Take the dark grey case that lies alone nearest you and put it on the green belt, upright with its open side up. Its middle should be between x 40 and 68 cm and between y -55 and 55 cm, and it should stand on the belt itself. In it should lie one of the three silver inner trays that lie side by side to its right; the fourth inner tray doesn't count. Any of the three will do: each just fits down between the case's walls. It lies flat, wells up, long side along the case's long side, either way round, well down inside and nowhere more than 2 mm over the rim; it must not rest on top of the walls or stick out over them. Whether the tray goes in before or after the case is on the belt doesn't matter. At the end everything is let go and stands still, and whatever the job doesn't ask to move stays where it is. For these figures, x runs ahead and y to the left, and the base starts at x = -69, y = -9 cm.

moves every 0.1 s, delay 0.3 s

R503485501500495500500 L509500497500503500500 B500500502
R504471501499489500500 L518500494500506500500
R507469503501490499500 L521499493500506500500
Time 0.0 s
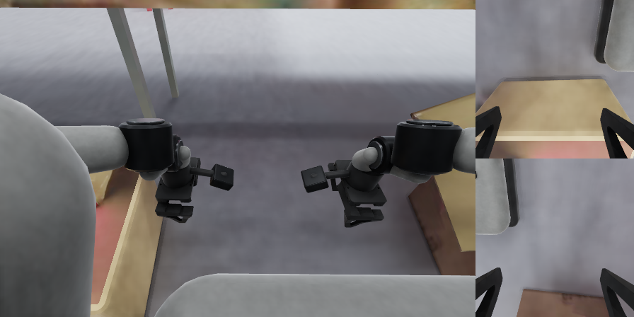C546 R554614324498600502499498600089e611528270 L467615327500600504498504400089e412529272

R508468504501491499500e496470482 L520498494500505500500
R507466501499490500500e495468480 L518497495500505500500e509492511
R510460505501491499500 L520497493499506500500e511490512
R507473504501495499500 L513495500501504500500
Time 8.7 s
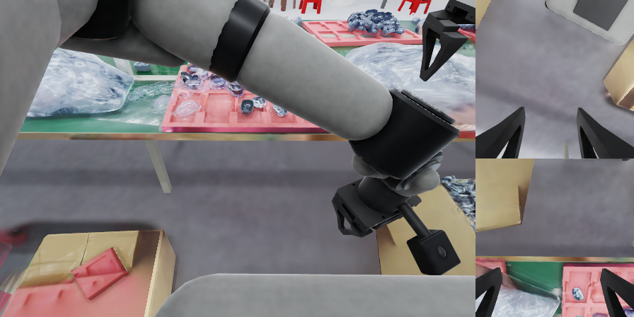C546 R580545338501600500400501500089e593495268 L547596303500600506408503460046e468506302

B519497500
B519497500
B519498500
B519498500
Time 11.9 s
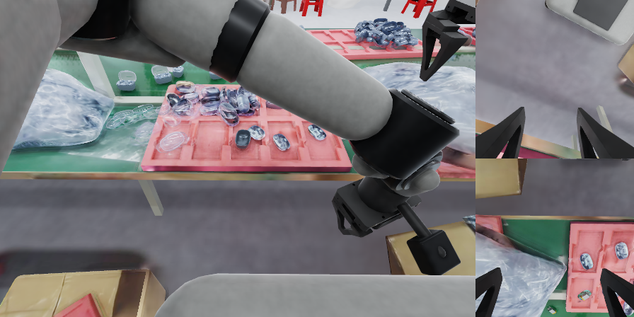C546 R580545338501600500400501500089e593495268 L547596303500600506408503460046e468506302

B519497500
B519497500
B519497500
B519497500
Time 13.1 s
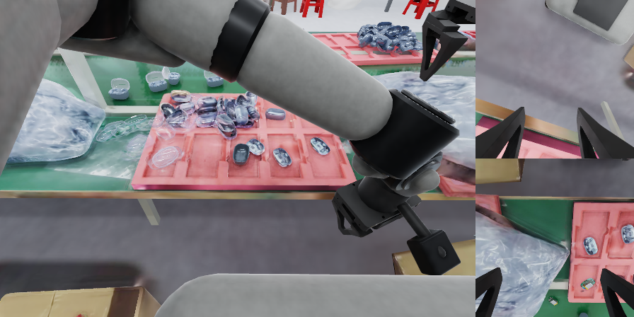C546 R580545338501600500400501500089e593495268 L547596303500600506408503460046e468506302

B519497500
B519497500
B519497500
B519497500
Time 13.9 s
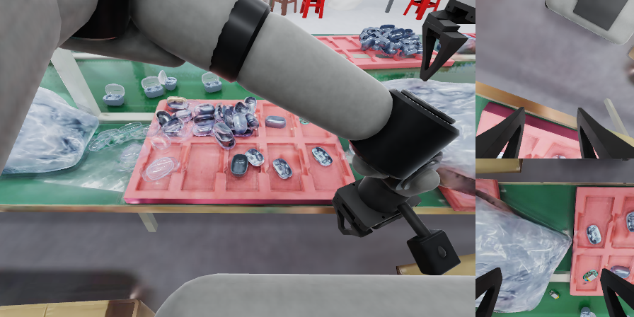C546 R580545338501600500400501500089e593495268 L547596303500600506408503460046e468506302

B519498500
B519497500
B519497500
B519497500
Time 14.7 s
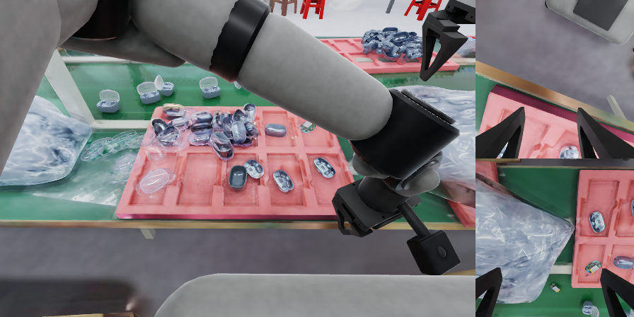C546 R580545338501600500400501500089e593495268 L547596303500600506408503460046e468506302

B519497500
B520498500
B520498500
B520498500
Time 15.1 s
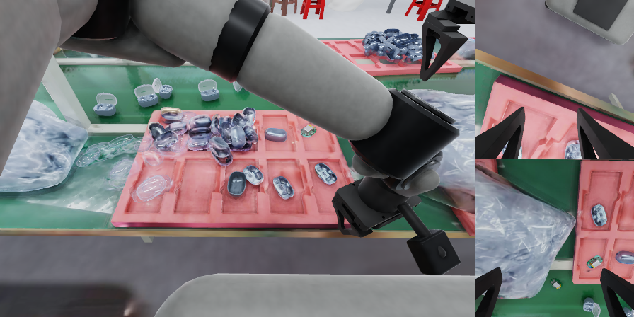C546 R580545338501600500400501500089e593495268 L547596303500600506408503460046e468506302

B519497500
B519497500
B519497500
B519497500
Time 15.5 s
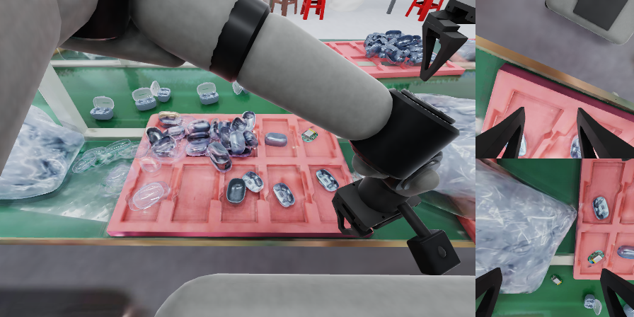C546 R580545338501600500400501500089e593495268 L547596303500600506408503460046e468506302

B519497500
B519497500
B519497500
B519497500
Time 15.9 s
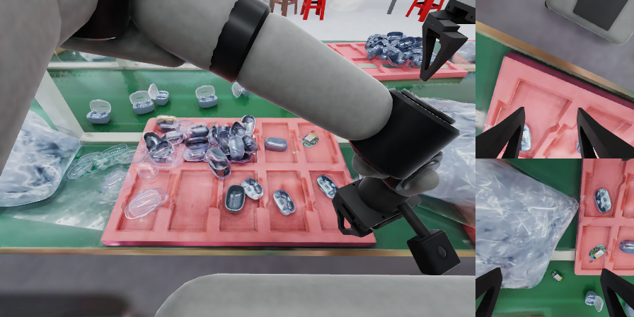C546 R580545338501600500400501500089e593495268 L547596303500600506408503460046e468506302

B519498500
B519498500
B519498500
B519497500
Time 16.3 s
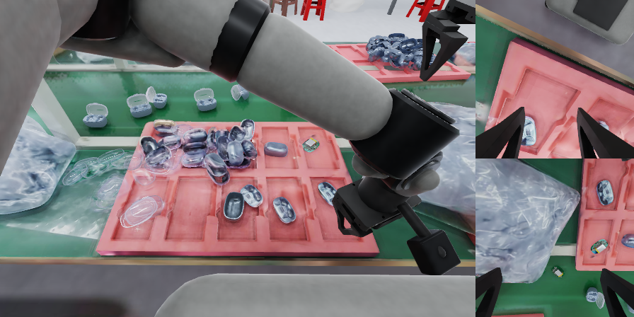C546 R580545338501600500400501500089e593495268 L547596303500600506408503460046e468506302

B519497500
B519497500
B519497500
B519497500
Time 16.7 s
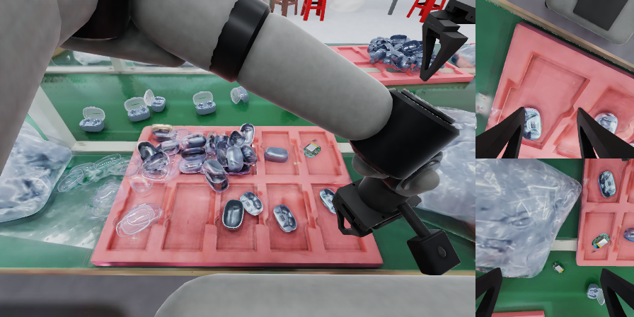C546 R580545338501600500400501500089e593495268 L547596303500600506408503460046e468506302

B519497500
B519497500
B519497500
B519497500
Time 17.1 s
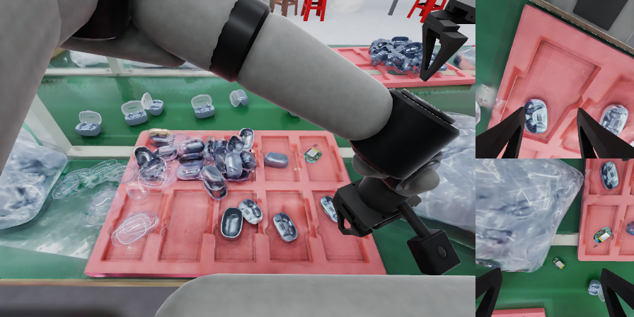C546 R580545338501600500400501500089e593495268 L547596303500600506408503460046e468506302

B519498500
B519498500
B519498500
B519497500
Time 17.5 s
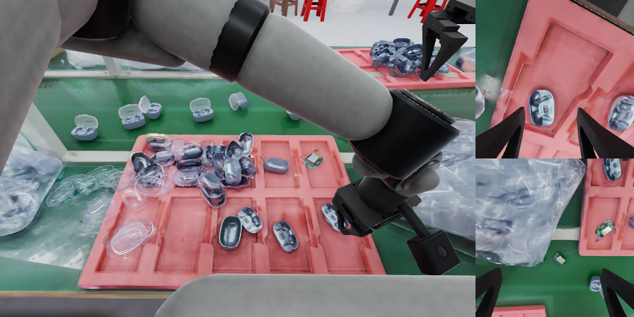C546 R580545338501600500400501500089e593495268 L547596303500600506408503460046e468506302

B519497500
B519497500
B514498500
B509498500
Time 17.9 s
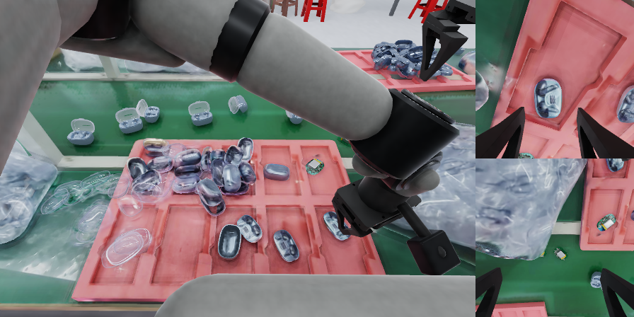C546 R580545338501600500400501500089e593495268 L547596303500600506408503460046e468506301

B505498500
hold
hold
hold
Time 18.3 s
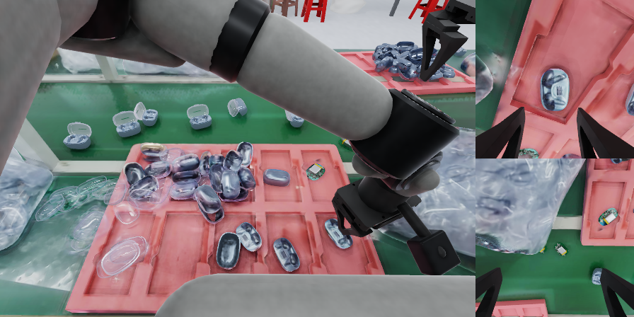C546 R580545338501600500400501500089e593495268 L547596303500600506408503460046e468506301

hold
L498508502
L496517505500501501500
L497514503
L500512503
L501512503
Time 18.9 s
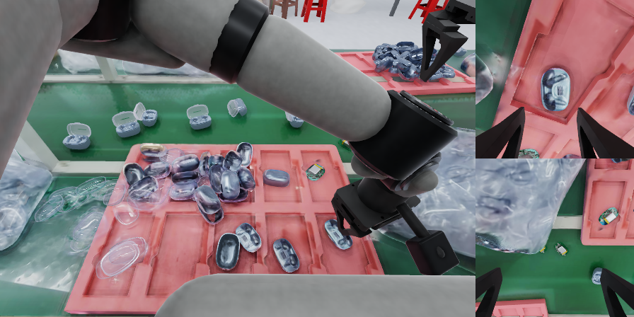C546 R580545338501600500400501500089e593495268 L546598304500600506408502460046e468506302

L499514503
L500510501
L502507501
L501507501
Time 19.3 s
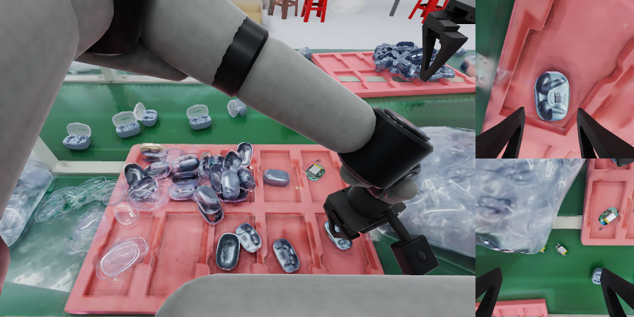C546 R580545338501600500400501500089e593495268 L545603305499600506408501460046e469509303

L500508502
L501507501
L501506500
L501505501
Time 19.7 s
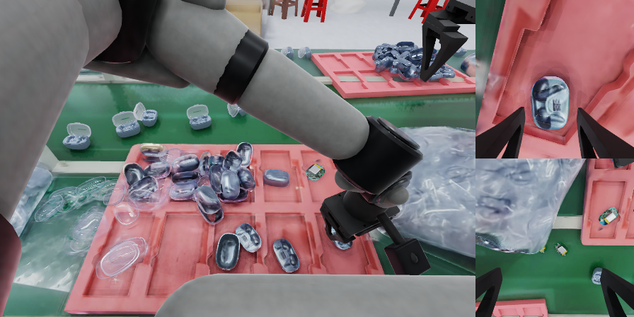C546 R580545338501600500400501500089e593495268 L545606305499600506408501460046e469511304

L501506502
L501505501
L501503500500501499495
L501501500501501499495
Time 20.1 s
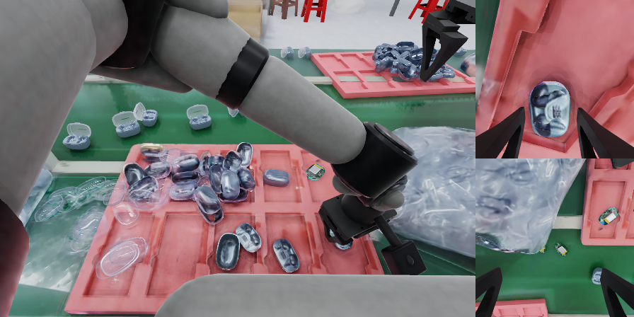C546 R580545338501600500400501500089e593495268 L545608305499600506408501460046e470512304

L500501501501501500492
L500500501500501500492
L500500500500501500492
L500500501500500500492
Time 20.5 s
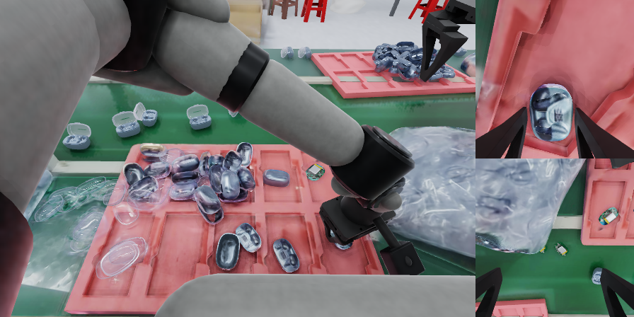C546 R580545338501600500400501500089e593495268 L545609305500600506408502461041e470513305

L500500501501500500495
L500500501501500500495
L500500501500500500506
hold
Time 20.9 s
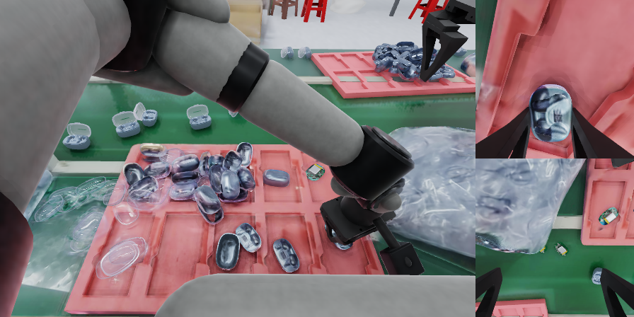C546 R580545338501600500400501500089e593495268 L545609305500600506408502461035e470513305

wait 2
L498487501
L495475500
L482466499501505500500
L468467497500509501500
L460479499501510502500
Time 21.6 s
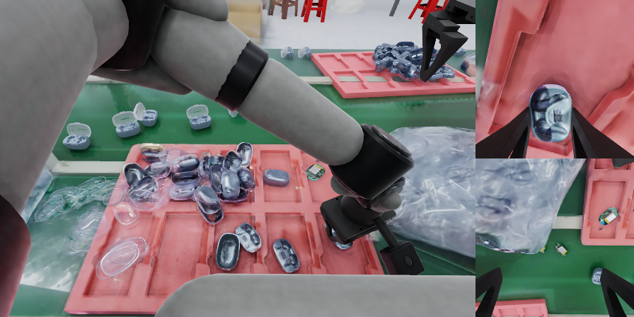C546 R580545338501600500400501500089e593495268 L545607305500600506408502461035e468511304

L460491502502510501500
L462498498500511502500
L463497498500512501500
L464496499502513500500
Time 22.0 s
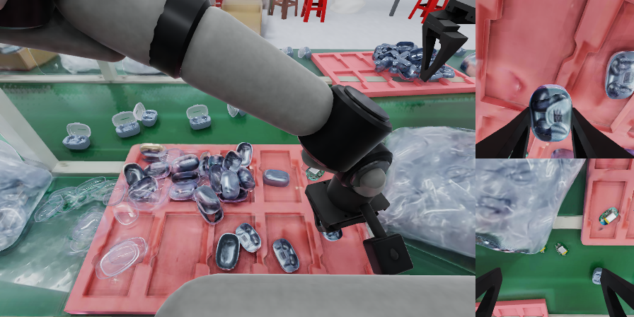C546 R580545338501600500400501500089e593495268 L534597304501600506403502474035e456502296

L467498498501510500500
L470496498501510500500
L467496498501512500500
L464498496500511501500
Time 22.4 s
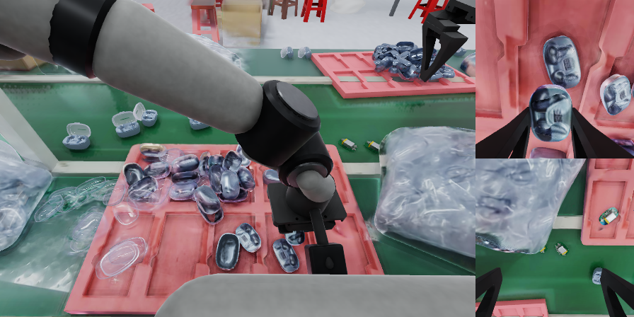C546 R580545338501600500400501500089e593495268 L519597302499600506400500492035e444498287

L469498498501507500500
L476499498501505499500
L481500497500504499500e495492481
L485499498500503500500e499492485
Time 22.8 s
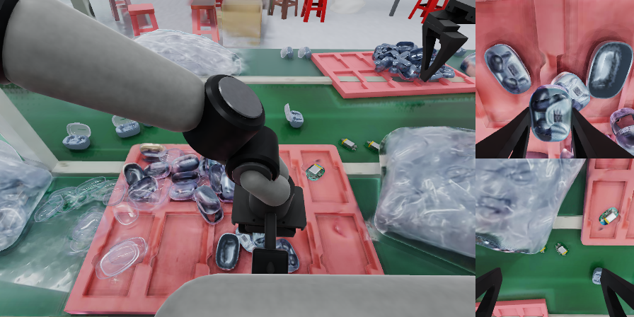C546 R580545338501600500400501500089e593495268 L505597301499600506400498508035e436496277

L488498502
L491500503
L492503500
L493502500
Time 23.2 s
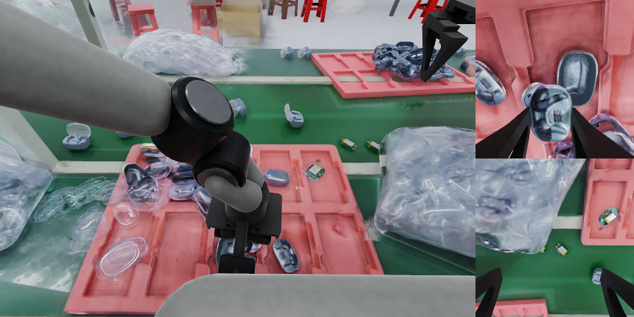C546 R580545338501600500400501500089e593495268 L498598299499600505401498514035e433494271

L494501500
L494502500
L494502500
L495502500
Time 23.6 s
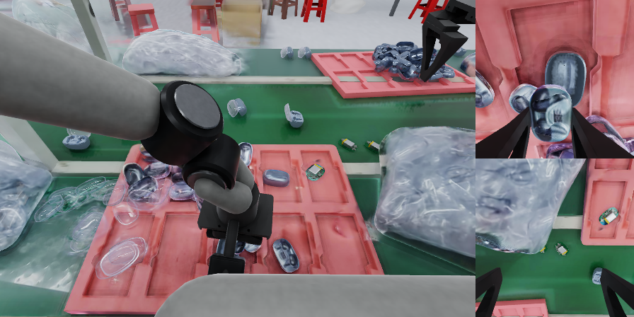C546 R580545338501600500400501500089e593495268 L495599299499600506401498514035e432494269

L497501500
L498500501
hold
hold
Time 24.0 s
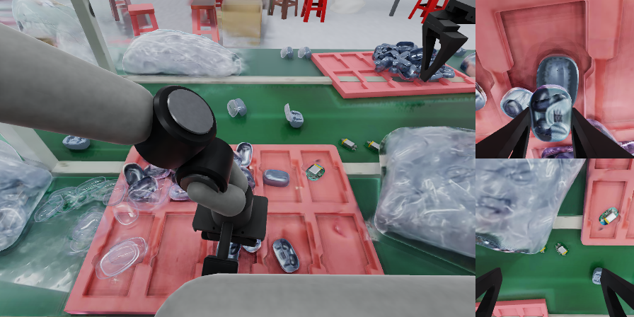C546 R580545338501600500400501500089e593495268 L493600299499600506401498514035e432495269

hold
hold
hold
hold
hold
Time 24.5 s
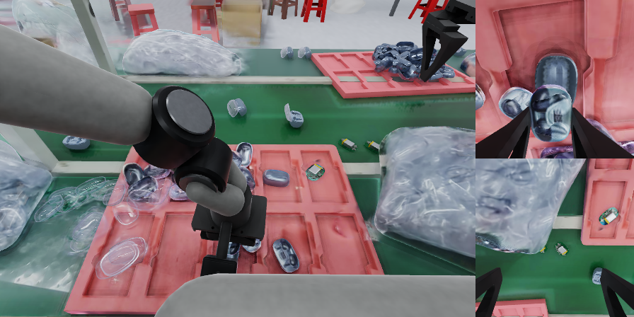C546 R580545338501600500400501500089e593495268 L493600299499600506401498514035e432495268

hold
L498501495500502500500
L497504492
L498503492
L501503495
L500504498
L500504496500501499500
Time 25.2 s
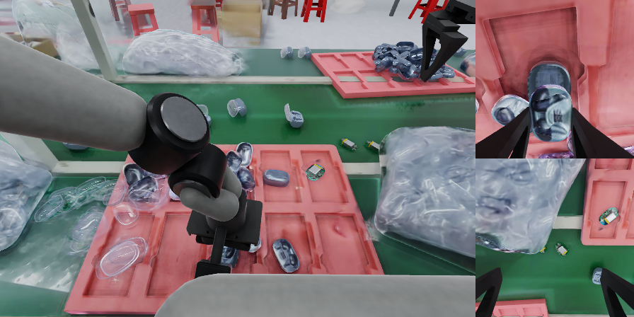C546 R580545338501600500400501500089e593495268 L491602298499600506401498516035e431495268

L501504495
L502505496
L502505498
L502503498
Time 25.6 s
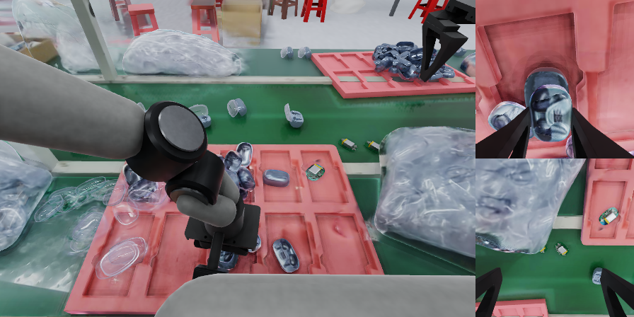C546 R580545338501600500400501500089e593495268 L491604297499600507401498516035e431495268

L502501498
L503500499
L503500499
L503500498
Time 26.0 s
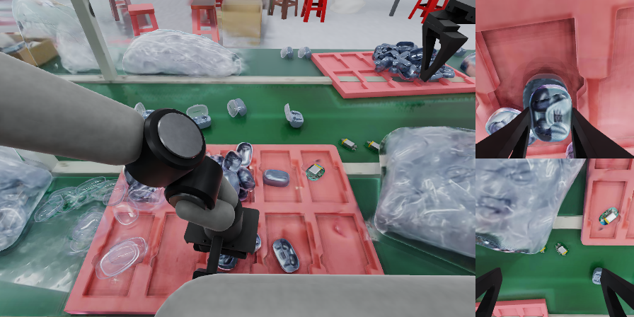C546 R580545338501600500400501500089e593495268 L491605297500600506401499516035e430496269

L503500499
L502500499
L502499499
L502499499
L502499499
L502499499
L502499499
L502499499
hold
L502499499
L503500498500499500500
L503500497
L502500497
L500499498500500500517
L500499498500500501517
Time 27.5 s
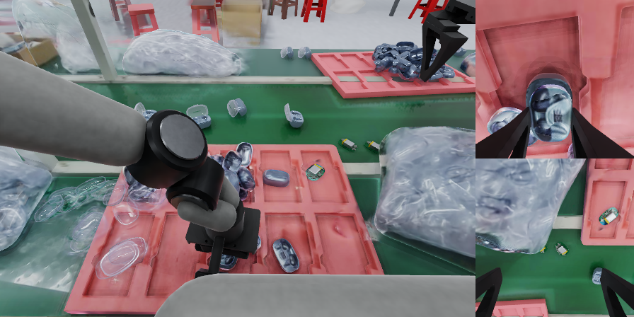C546 R580545338501600500400501500089e593495268 L491605297500600507401499516035e431496269

L500500498500500501511
hold
hold
L499499498
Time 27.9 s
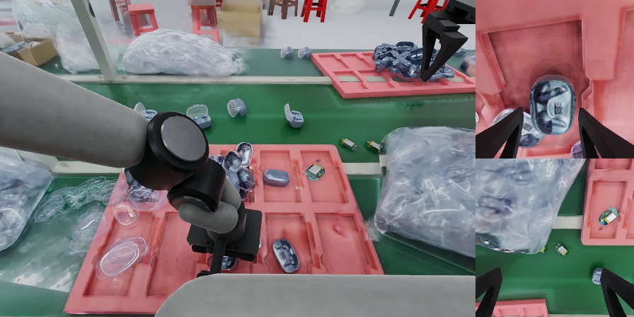C546 R580545338501600500400501500089e593495268 L492605296501600507401499516049e431496269

L499499498
hold
hold
hold
hold
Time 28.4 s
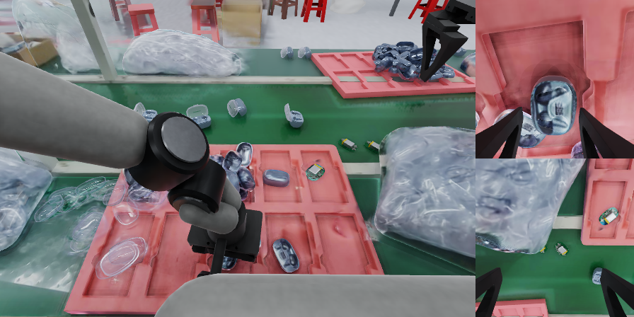C546 R580545338501600500400501500089e593495268 L492605296501600507401500516049e431496269

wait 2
L500497504500501500500
L500495509500503500500
L500494513500502500495
L502494516501501500495
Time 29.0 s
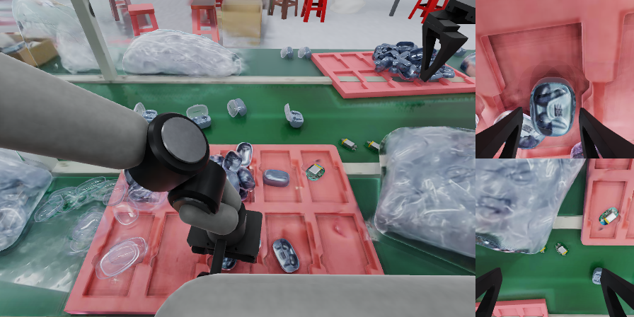C546 R580545338501600500400501500089e593495268 L492605296500600507401499516049e431496269

L503497511500500499492
L503499510500500499492
L503502506499500499492
L504503502499500499492
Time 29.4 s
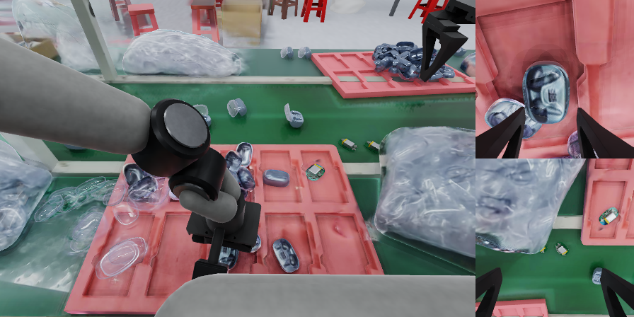C546 R580545338501600500400501500089e593495268 L491604300499600507402498518044e431496270

L504503500499500499492
L503503501500500499492
L502504502500500499492
L502503502500500499492
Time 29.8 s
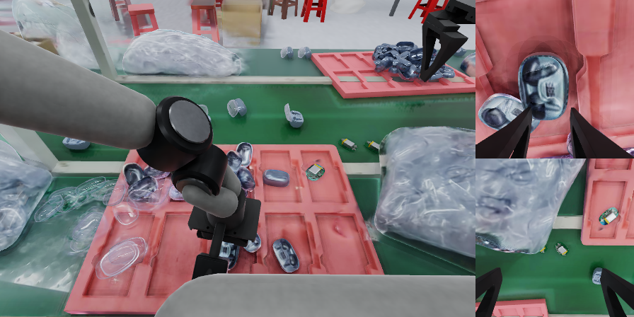C546 R580545338501600500400501500089e593495268 L491605301498600507402497519032e432496272

L501502502500500499492
L501501502500500499492e496504502
L501497502500500499493e496502499
L500493501
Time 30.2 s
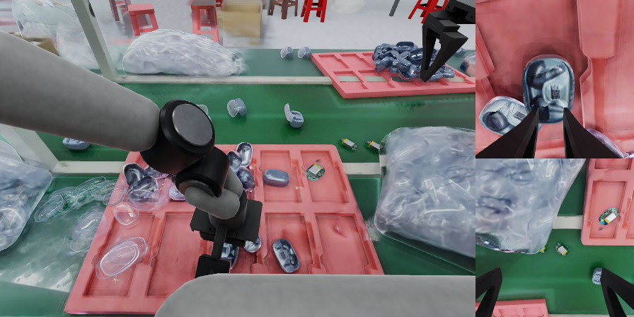C546 R580545338501600500400501500089e593495268 L492606301499600506402498519020e432497273

L499491498
L501490496
L501493494501500499539
L500496495500499499539
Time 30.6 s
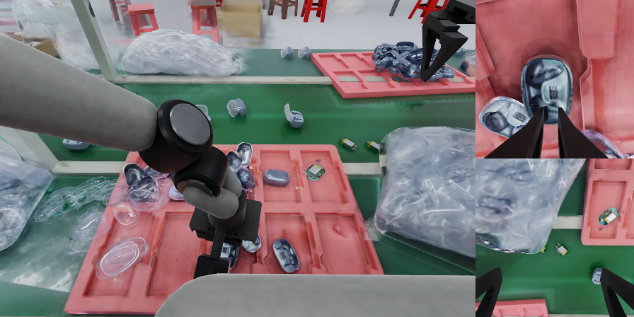C546 R580545338501600500400501500089e593495268 L492606301499600506402498519012e431497273

L499498495500499500525
L499498496501500500506
L500498498
L499499500
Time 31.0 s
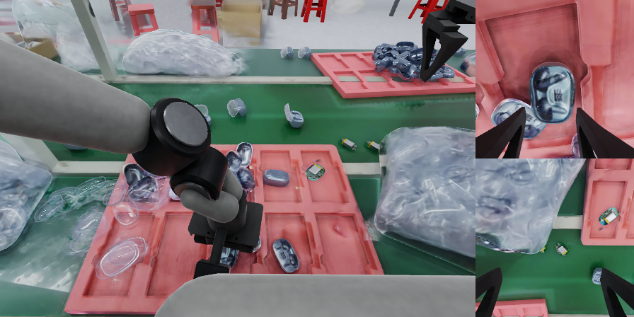C546 R580545338501600500400501500089e593495268 L492604299500600506402499519047e431496270

L499501500
hold
hold
L500498502
